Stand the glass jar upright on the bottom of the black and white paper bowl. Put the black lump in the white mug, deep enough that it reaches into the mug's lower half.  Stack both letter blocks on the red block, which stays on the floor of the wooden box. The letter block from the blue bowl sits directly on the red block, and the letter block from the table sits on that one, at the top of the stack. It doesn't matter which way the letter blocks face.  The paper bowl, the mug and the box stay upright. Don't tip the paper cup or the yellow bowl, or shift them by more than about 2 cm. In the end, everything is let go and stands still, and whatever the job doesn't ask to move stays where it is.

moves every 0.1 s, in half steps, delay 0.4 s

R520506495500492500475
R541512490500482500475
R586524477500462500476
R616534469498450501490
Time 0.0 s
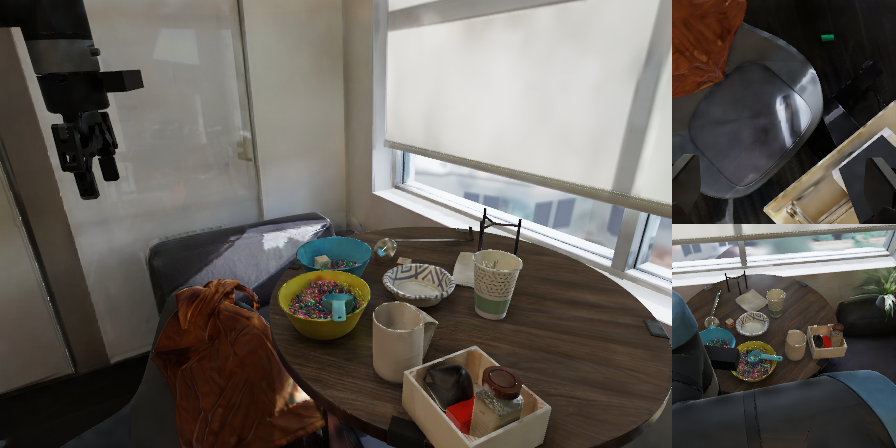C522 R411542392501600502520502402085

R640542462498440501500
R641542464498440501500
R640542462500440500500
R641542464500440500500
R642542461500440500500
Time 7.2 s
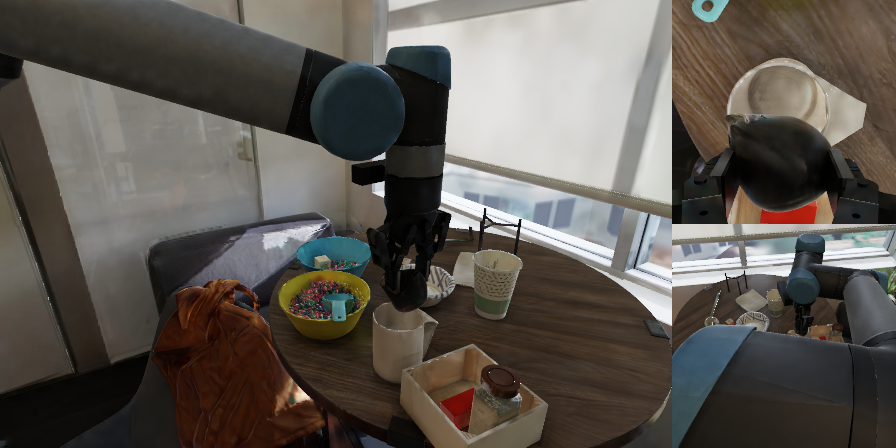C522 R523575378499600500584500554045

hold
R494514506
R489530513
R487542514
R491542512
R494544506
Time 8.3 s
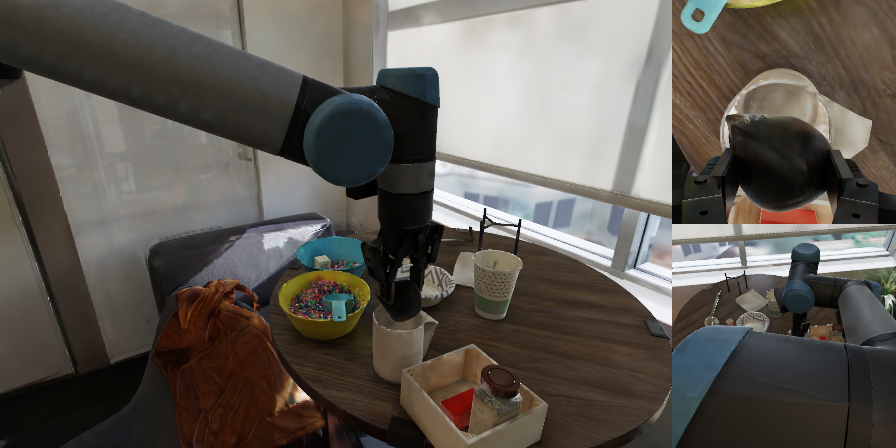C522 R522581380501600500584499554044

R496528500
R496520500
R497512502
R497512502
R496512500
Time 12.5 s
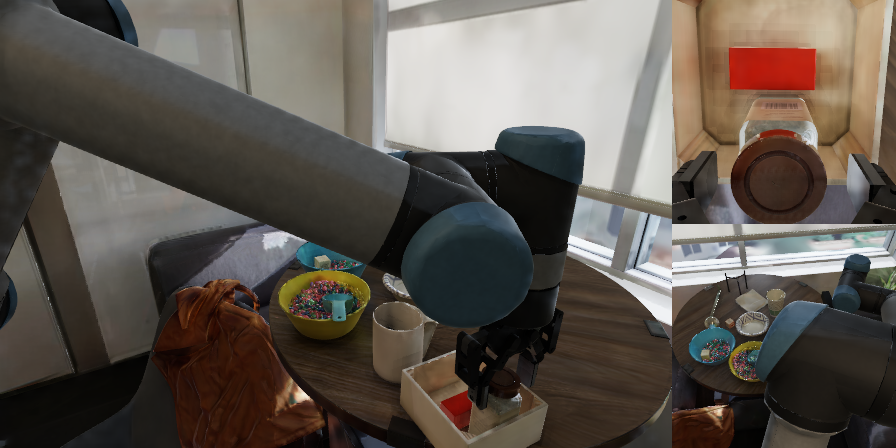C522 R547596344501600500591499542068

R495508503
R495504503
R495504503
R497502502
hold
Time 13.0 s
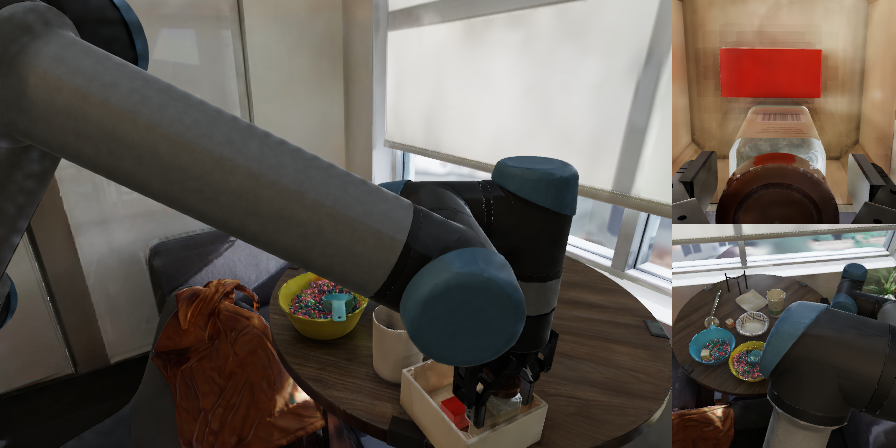C522 R547602344500600500591500542068

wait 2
R498500501500498500460
R498500501500498500460
R501498502500500500460
R501496502500500500460
R503496501500500500460
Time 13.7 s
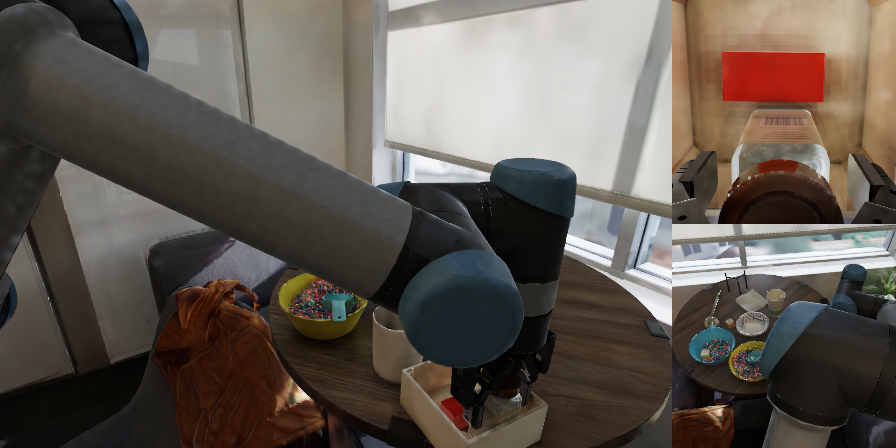C522 R546603344500600500591500542068

R502496499500500500460
R502476499500500500460
R502456499
R503406501
R503372505
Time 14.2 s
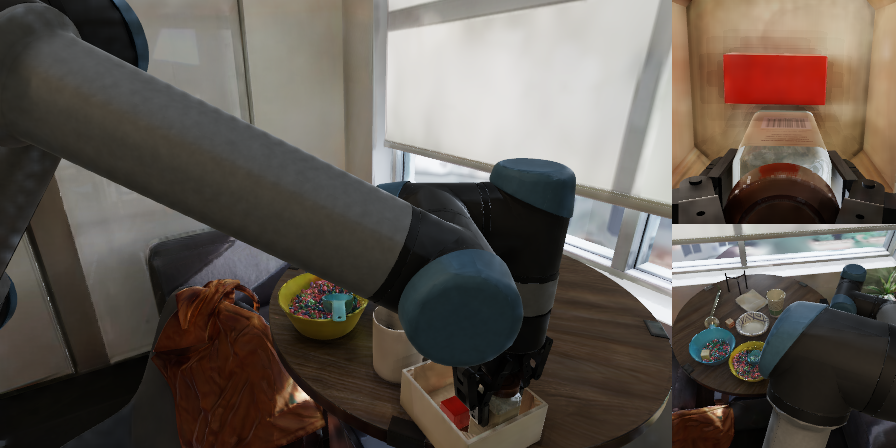C522 R546603345500600500590500543042

R499390558
R497432610
R495474649
R495482649
R492494648
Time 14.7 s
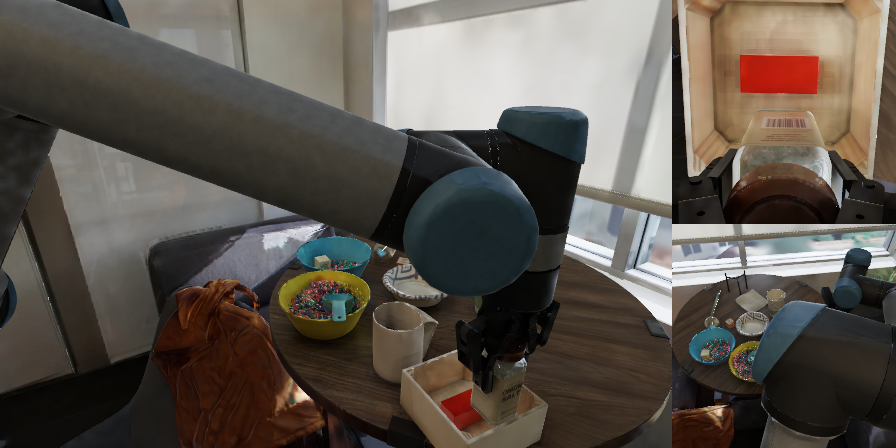C522 R546585347499600500590501543042

R492496648
R494500647
R494500647
R494500647
R493500650
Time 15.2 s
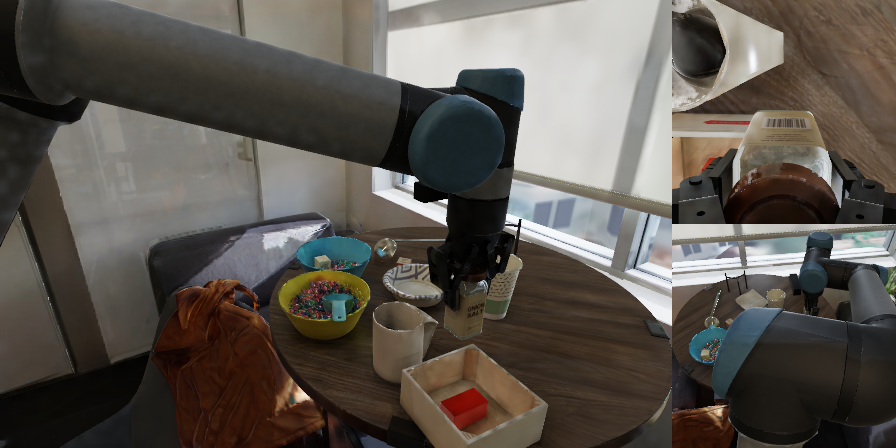C522 R544581378499600500590500543042

R493504650
R493506650
R494516624
R496522600
R498520552
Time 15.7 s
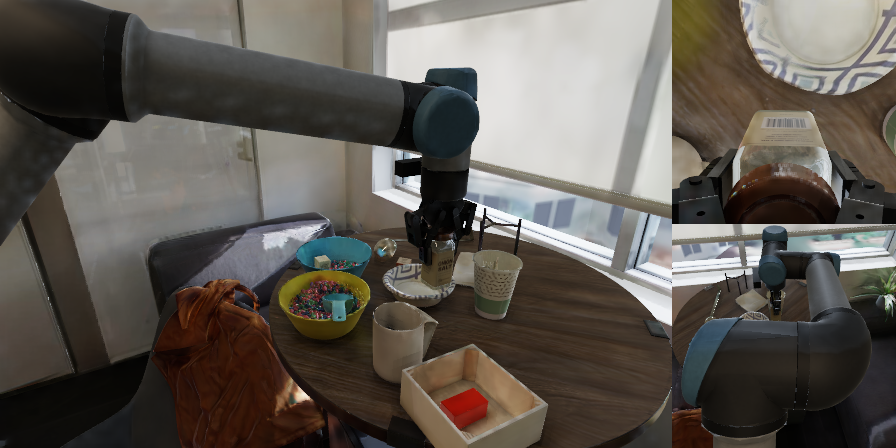C522 R542581415500600500590500543042

R501508522
hold
hold
hold
hold
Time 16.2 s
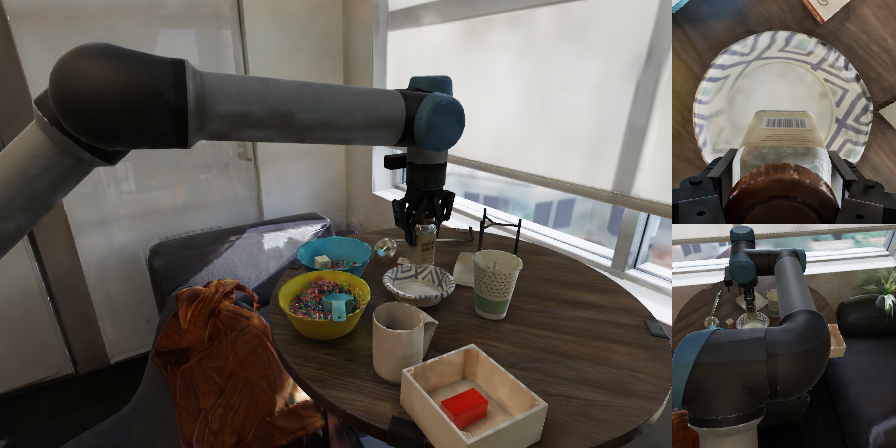C522 R540584434500600500590500543042

R497524499
R496546500
R495578499
R496592500
R496582500
R497556499
R497526499
R497514499
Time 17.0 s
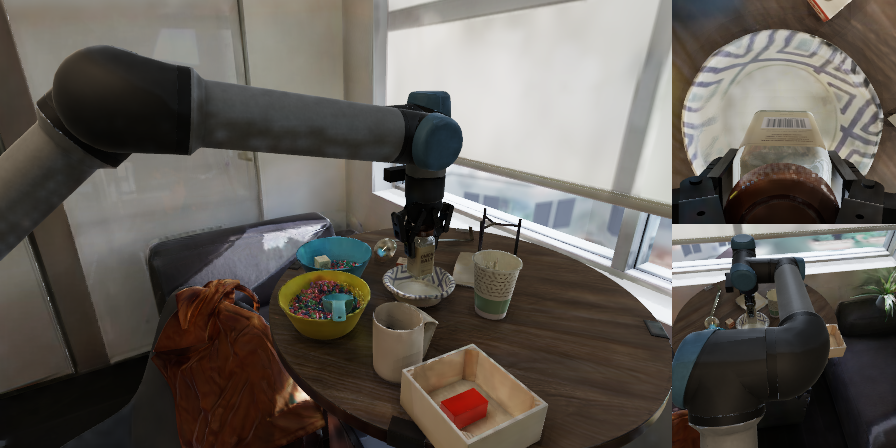C522 R540595434500600500590500543042

R497506499
R497506499
R497504499
R497504499
R498504501
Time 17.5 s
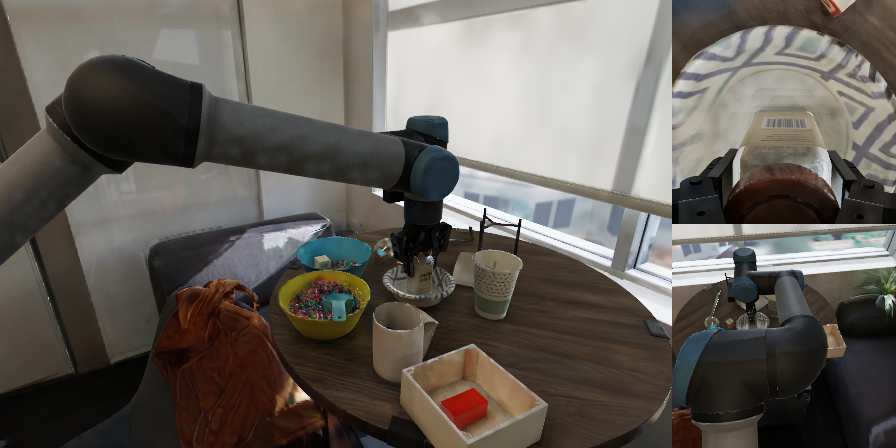C522 R540602434500600500590500543042

hold
hold
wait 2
R500500500500500500520
R500500500500500500520
R500498500500500500520
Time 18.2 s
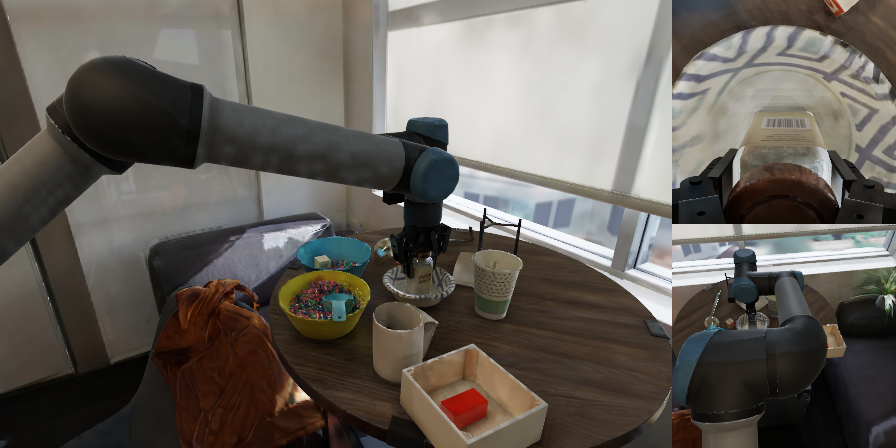C522 R540602434500600500590500543042

R500498500500500500515
R500478500
R500458500
R493416504
R489384509
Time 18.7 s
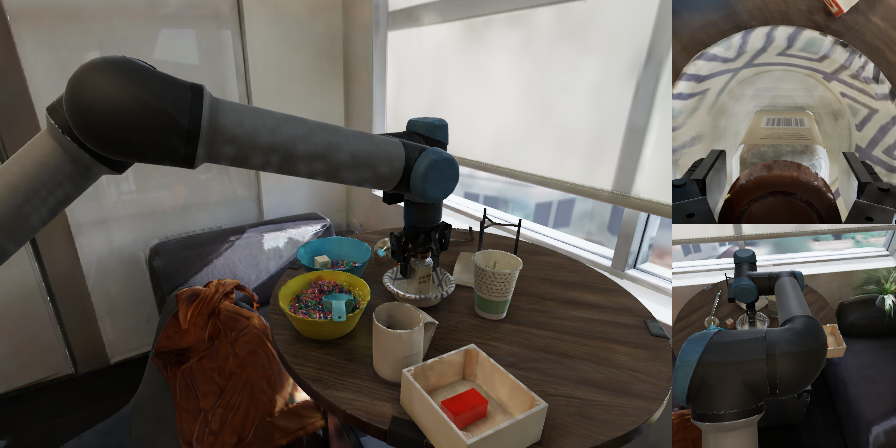C522 R540602434500600500590500543062

R447398533501502497479
R409436555501502497479
R378472569501504497479
R377478572501504497493
R376486570
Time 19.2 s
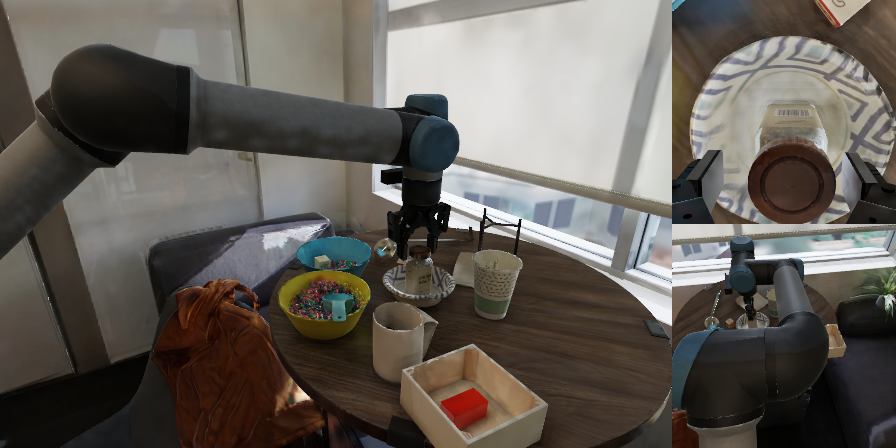C522 R537587436499600500590501543062

R376488570499504498500
R378498569
R378506569502506499500
R406524553
R433536537
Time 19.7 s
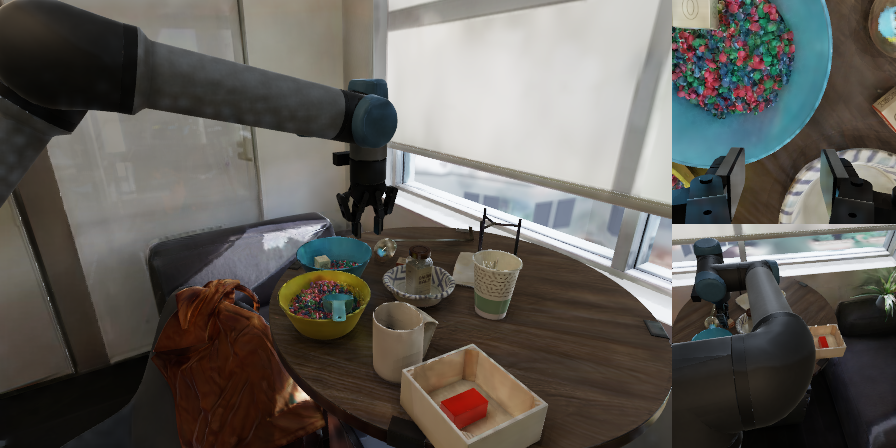C522 R508585452499600500592501540041

R472524516
R488508507
hold
hold
R498522497500498500500
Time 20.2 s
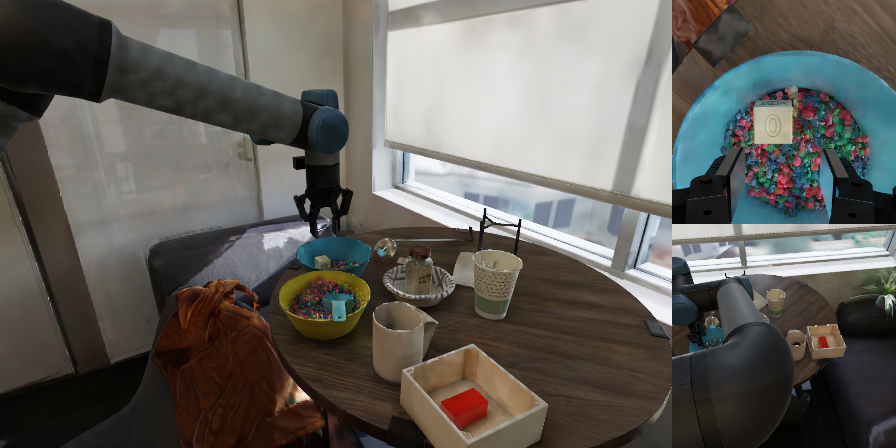C522 R489590463500600500593500538041

R494544494500494500500
R495578496
R496594498
R499582498
R499556498
R500524500
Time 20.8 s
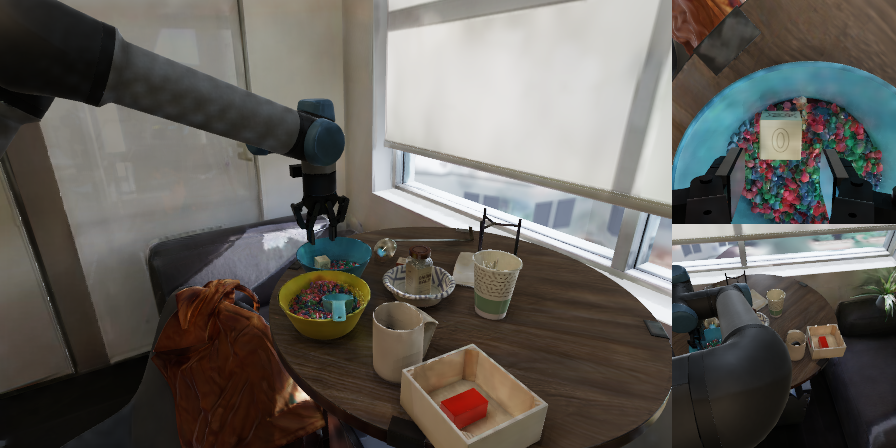C522 R488596463500600501592500540041

R499514498
R499506498
R499506498
hold
hold
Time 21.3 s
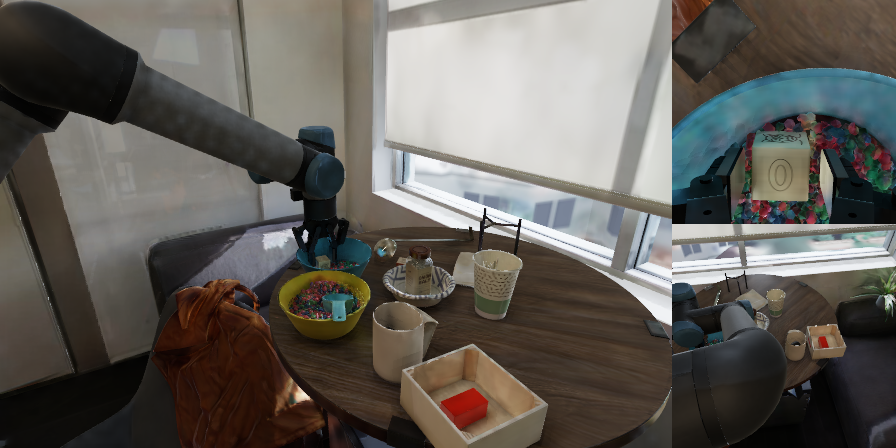C522 R488608463500600501592500540041

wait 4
R500500500500500500460
R500500500500500500460
R500498500500500500460
R500498500500500500472
R500476500500500500472
R500452500500500500472
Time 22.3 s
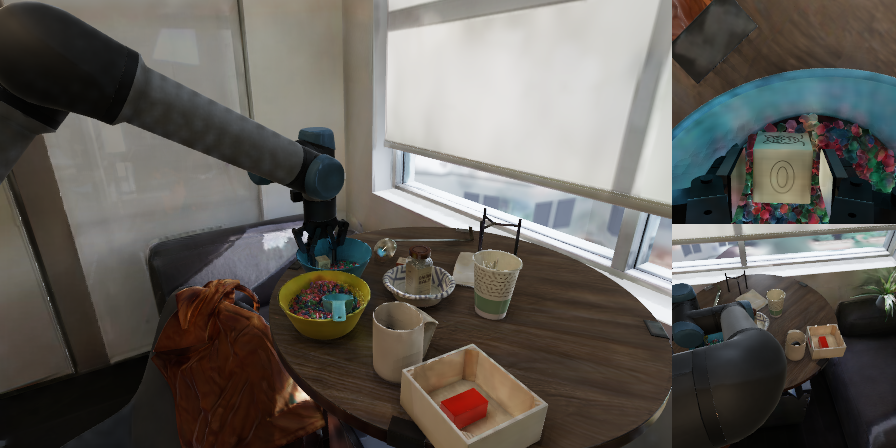C522 R488609462500600500592500540028

R505400493
R511364487
R530358452
R546378420
R561420383
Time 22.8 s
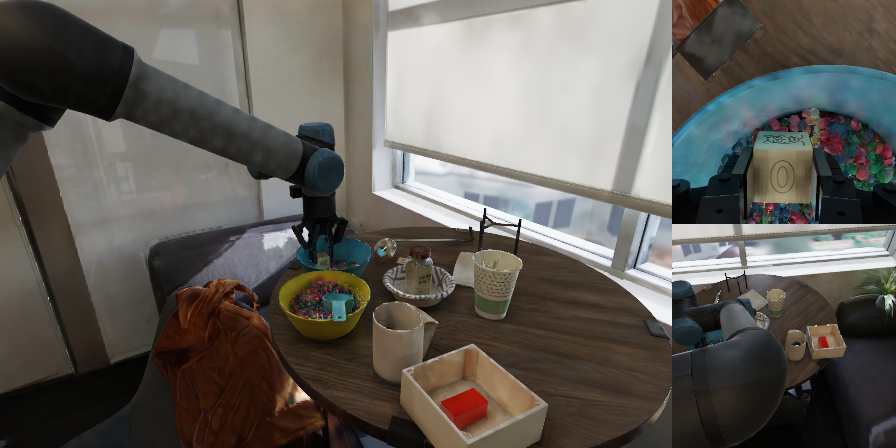C522 R487605462499600500592501540028

R566448371
R569476360
R569484360499498498490
R568490358
R569490360
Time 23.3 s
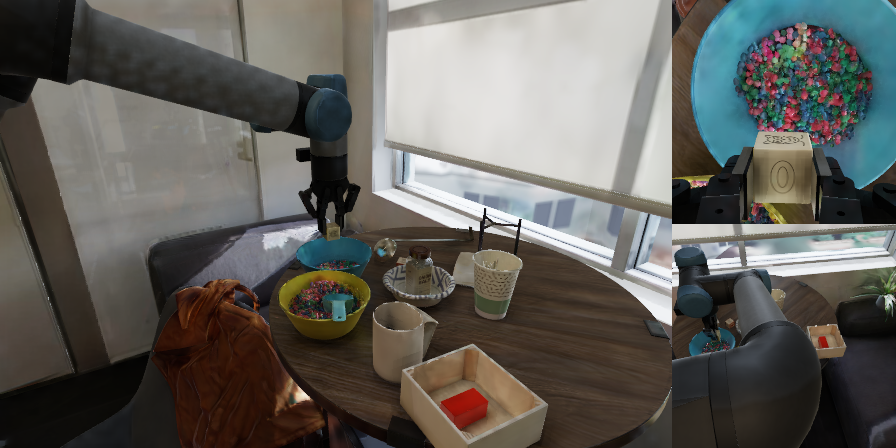C522 R497582443499600500592501540028

R571488359
R570488357
R570488357501498497490
R568490358
R568490358
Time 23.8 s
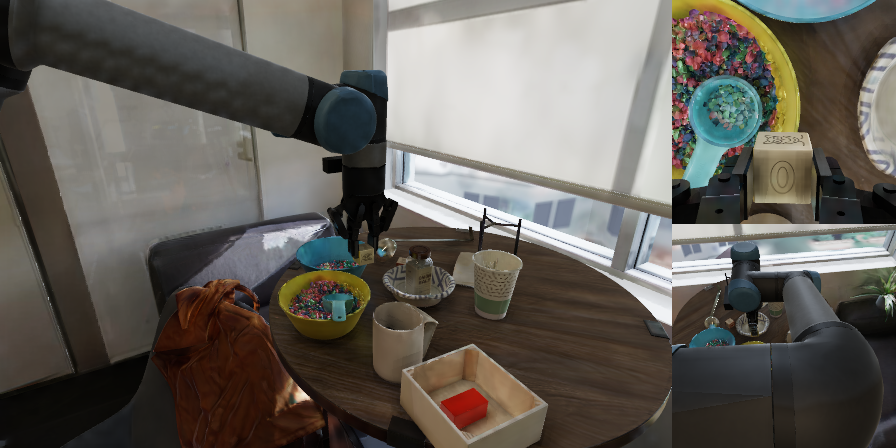C522 R511581414499600499591501541028

R568490358
R571494359502498499490
R572498361
R560512384
R548520407
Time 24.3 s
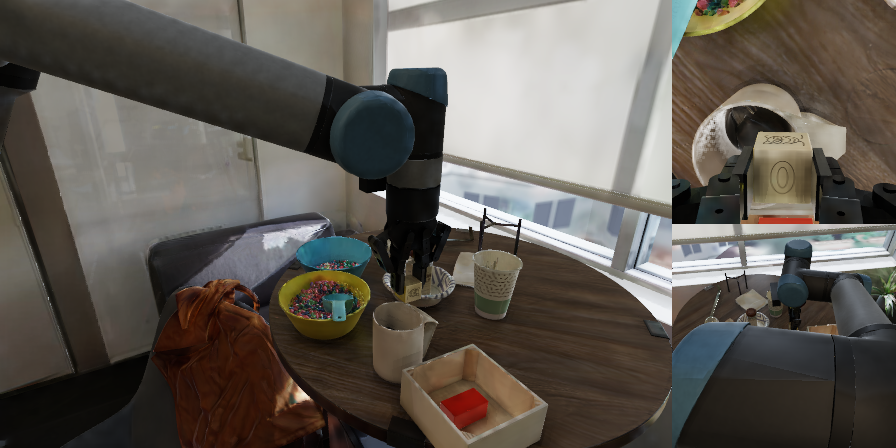C522 R526580382499600500591501542028

R526516453
R514502480
R504494500
R504494500
R504494500
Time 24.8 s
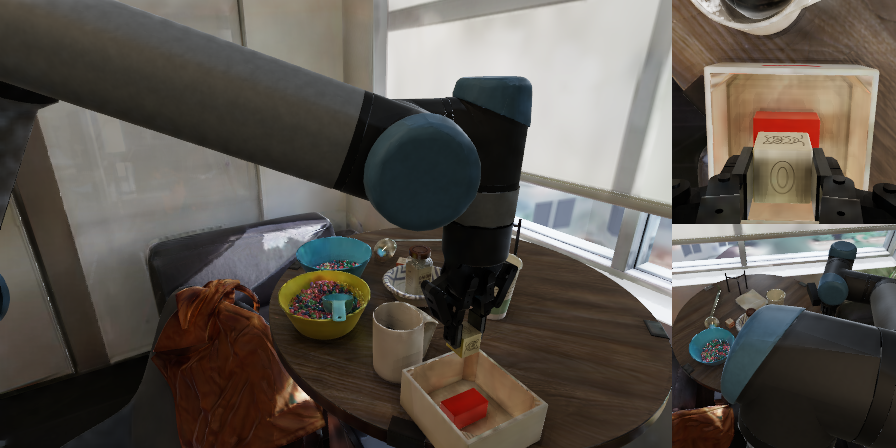C522 R539584356499600500590501543028

R503494501
R502496499
hold
hold
hold
hold
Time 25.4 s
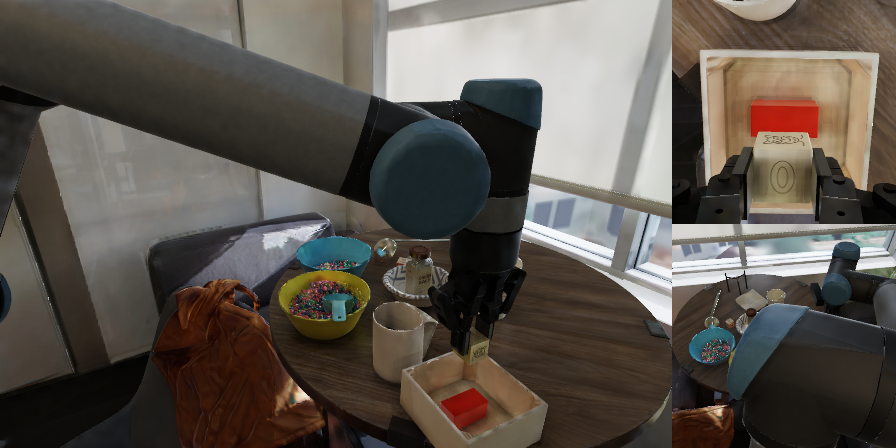C522 R540583354500600500590500543028

R500524500
R500550500
R500588500
R498608501
R496592500
R496564500
R496530500
R496520500
R493510500
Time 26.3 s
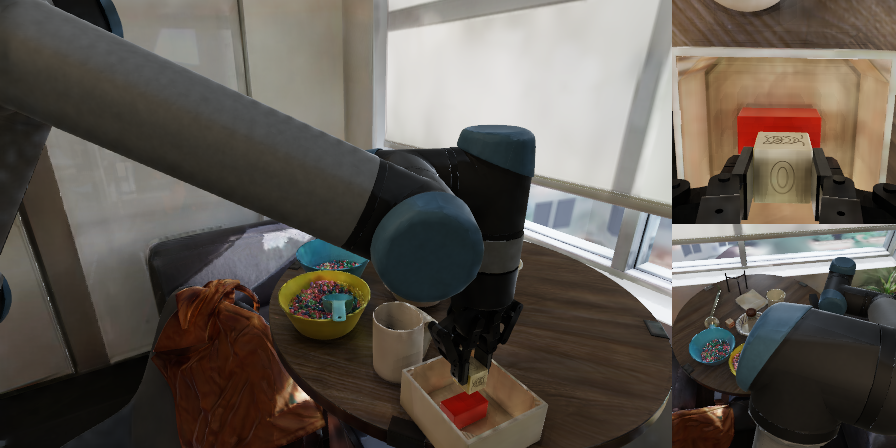C522 R541600354501600500590499543028

R493510500
R496506500
hold
hold
R498502501498500501516
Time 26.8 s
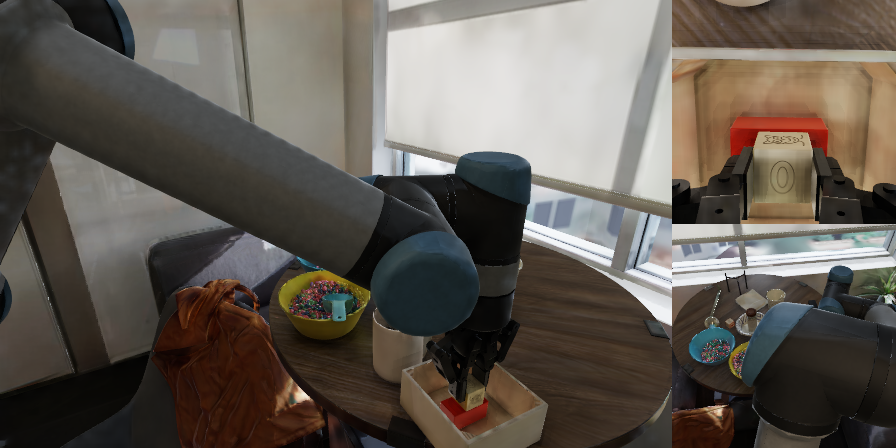C522 R540603354500600500590500543028

R498502501498500501516
R500478500500500500516
R500456500500500500511
R501412522
R501384546
